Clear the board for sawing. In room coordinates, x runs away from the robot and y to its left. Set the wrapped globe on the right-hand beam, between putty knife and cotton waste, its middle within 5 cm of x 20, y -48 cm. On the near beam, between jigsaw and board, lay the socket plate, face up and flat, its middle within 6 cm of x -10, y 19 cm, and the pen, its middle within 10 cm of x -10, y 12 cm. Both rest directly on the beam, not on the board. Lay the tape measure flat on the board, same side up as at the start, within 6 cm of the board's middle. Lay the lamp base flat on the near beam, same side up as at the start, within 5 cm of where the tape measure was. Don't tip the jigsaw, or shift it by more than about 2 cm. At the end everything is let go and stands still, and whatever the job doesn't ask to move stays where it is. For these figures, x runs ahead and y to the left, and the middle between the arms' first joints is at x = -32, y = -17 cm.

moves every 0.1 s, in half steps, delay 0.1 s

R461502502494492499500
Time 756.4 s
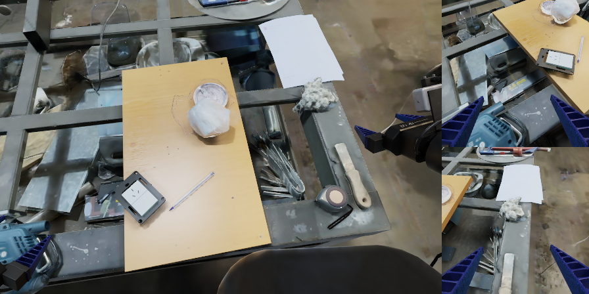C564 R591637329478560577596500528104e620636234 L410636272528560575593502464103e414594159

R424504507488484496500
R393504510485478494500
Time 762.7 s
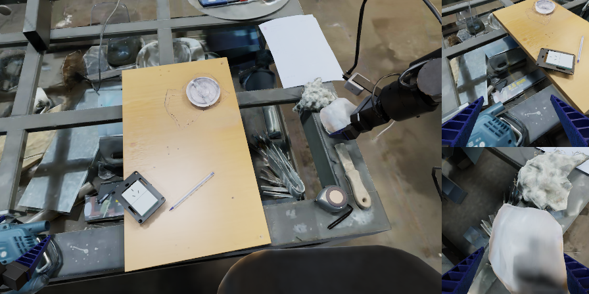C564 R585670345459588524568512572102e614611266 L410636272528560575593502464103e414594159

hold
hold
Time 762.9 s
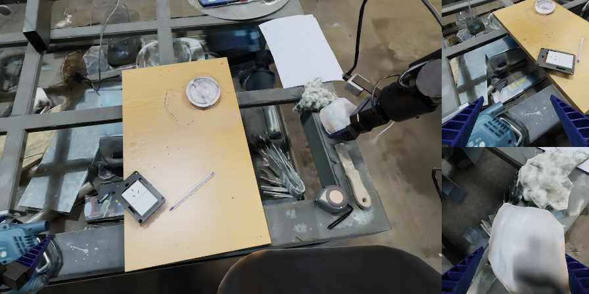C564 R585670345459588524568512573103e614612266 L410636272528560575593502464103e414593160

hold
R509472495 L521508511486484496500
R520446489 L541516522473468494500
R528418486 L557520523468470495500
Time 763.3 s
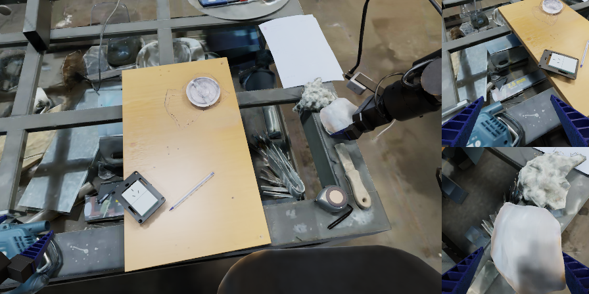C564 R587667344458588524568512572103e615610265 L412637274522564573597497474103e413587161

R531404484 L557520523467470493500
R531398484 L555520522467468493500
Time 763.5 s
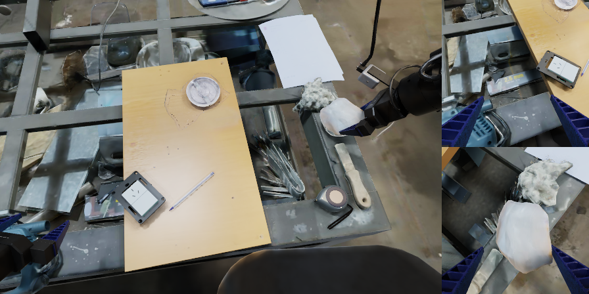C564 R590658342458588524568512572103e617606265 L417639277515572568599492487103e411574167

R531402484 L555520524466466495500
R526420488 L561520527465464493500e448458630
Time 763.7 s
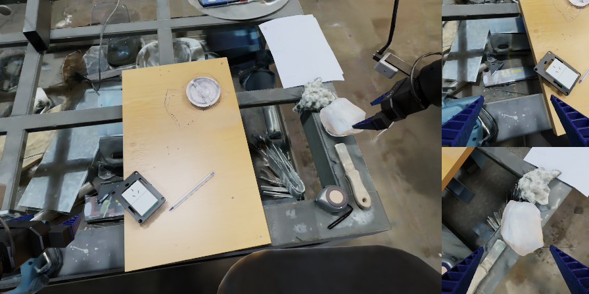C564 R593647340458588524568512572103e619601264 L421641279509579561599488500103e408565176

R522436489 L562520529465462493500e437494650
R511466494e507464495 L562518531465462493500e439520667
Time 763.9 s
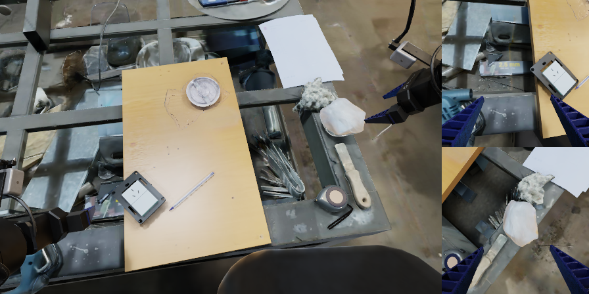C564 R596639339459588524568512572103e619597264 L427643281504586551598486515103e403562188

R504488501e507472493 L559514535467462493500e454536673
R506506499 L555510536471466494500
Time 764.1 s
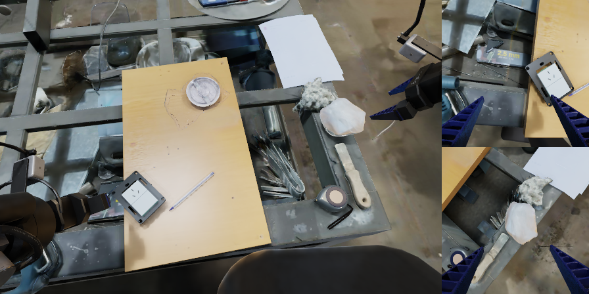C564 R596636338458587525568512573103e620593263 L435646285499593536592487536103e396566210

L550510532471466494500
L550510532471466494500
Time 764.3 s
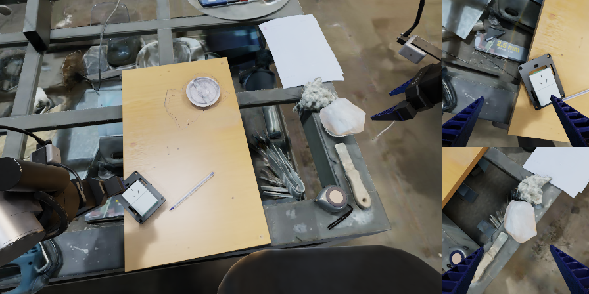C564 R597636338458588525568512572103e620593263 L440648287497597524586490549103e396570226

L550512532471466492500
Re503484496 L550512532471464492500
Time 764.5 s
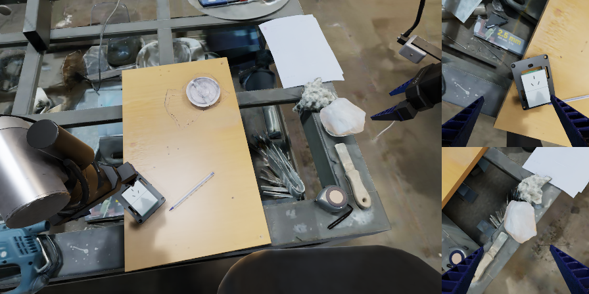C564 R597636338458588525568512572103e621592263 L445649290498599513579494561103e398574239

Re505482495 L548514529469464491500e550500588
L528508518482480495500e532486545
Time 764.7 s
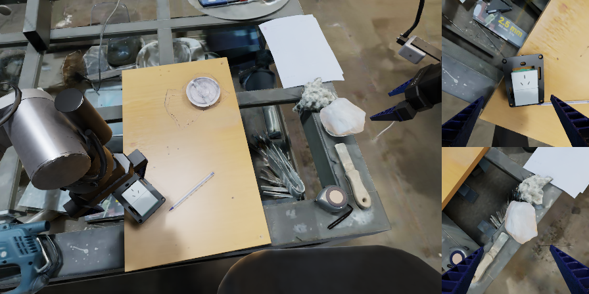C564 R597637338458587524568512573103e621591263 L450651292499600504572498569103e401576246

L500498512500494502500
hold
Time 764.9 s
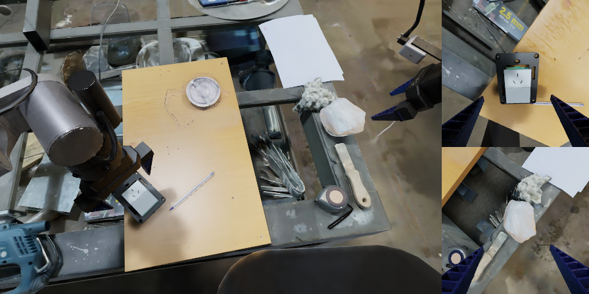C564 R597637339459588525568512572103e621591262 L451651294500600500569500573103e404574250

hold
hold
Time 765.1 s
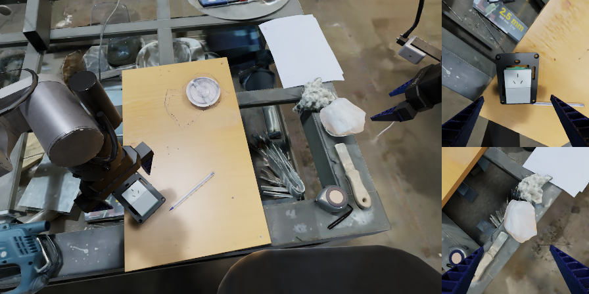C564 R597637338458588524568512573103e621591262 L451651294500600500569500573103e404574250

hold
hold
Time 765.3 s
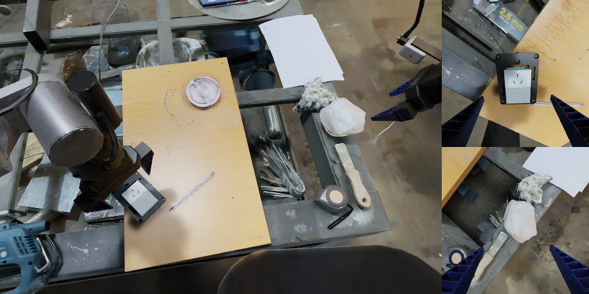C564 R597637338458588524568512573103e621591262 L451651294500600500569500573103e404574250

hold
L502530502
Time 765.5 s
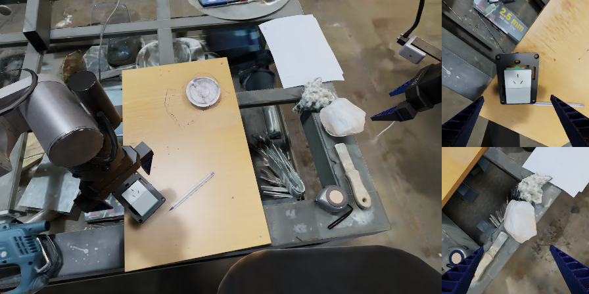C564 R597637338458588524568512572103e621591262 L451651294500600500569500573103e404574250

L503558505500498500500
L503566496
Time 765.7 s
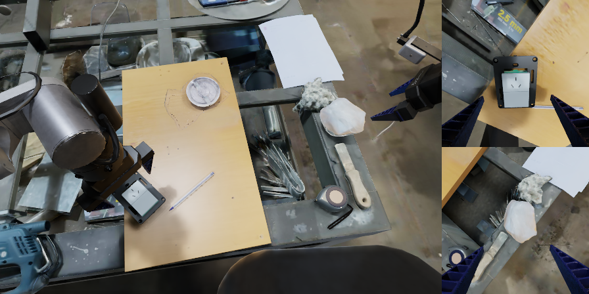C564 R597637338458588524568512572103e621591262 L451655295500600501568499573103e404575250

L501558496
L501546496
